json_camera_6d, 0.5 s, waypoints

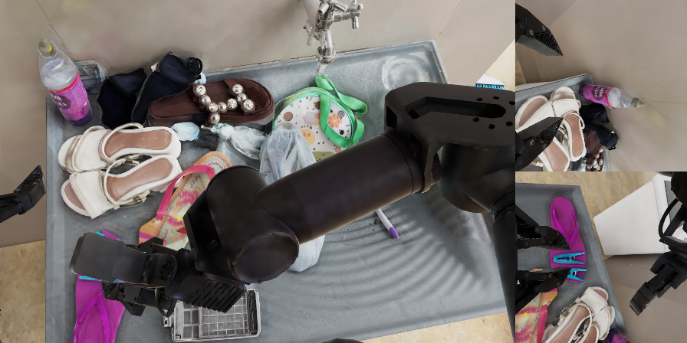R -229 162 661, -65 14 74, 20 -91 35, 32. L -405 -12 685, 7 -55 83, 100 8 -3, 103. Camera 769, 0 -36 -93
{"right": {"position": [-0.229, 0.162, 0.661], "rotation": [-0.728, -0.383, -0.569, 0.205, -0.913, 0.353], "gripper": 0.032}, "left": {"position": [-0.405, -0.012, 0.685], "rotation": [0.054, -0.830, -0.555, 0.996, 0.082, -0.025], "gripper": 0.103}}

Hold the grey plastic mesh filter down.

{"right": {"position": [-0.216, 0.163, 0.658], "rotation": [-0.718, -0.375, -0.586, 0.187, -0.915, 0.357], "gripper": 0.072}, "left": {"position": [-0.405, -0.012, 0.685], "rotation": [0.054, -0.830, -0.555, 0.996, 0.082, -0.025], "gripper": 0.103}}
